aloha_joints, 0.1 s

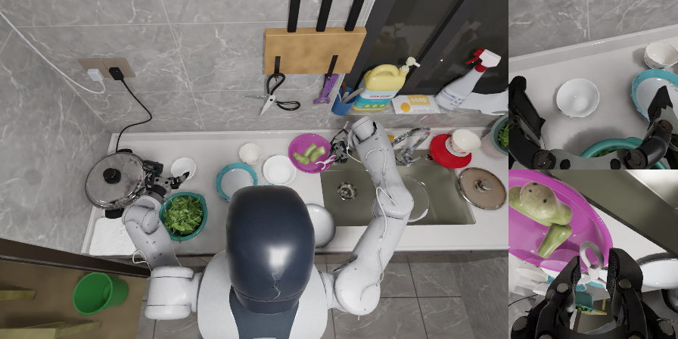R joints 11 -50 -16 -43 46 57 70, 546 -340 337, 2 31 -95, -85 -49 -18, 30. L joints 84 -85 -123 -126 50 -33 -63, 456 341 460, 92 -27 -28, -28 -96 2, 121. Camera -2 10 1401, 43 1 -90, -1 -100 -1
[1.467, -1.484, -2.148, -2.199, 0.878, -0.578, -1.091, 1.00, 0.187, -0.881, -0.282, -0.747, 0.799, 0.999, 1.218, 0.25]

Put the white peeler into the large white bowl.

[1.467, -1.484, -2.148, -2.199, 0.878, -0.578, -1.091, 1.00, 0.249, -0.897, -0.426, -0.797, 1.014, 1.000, 1.098, 0.00]
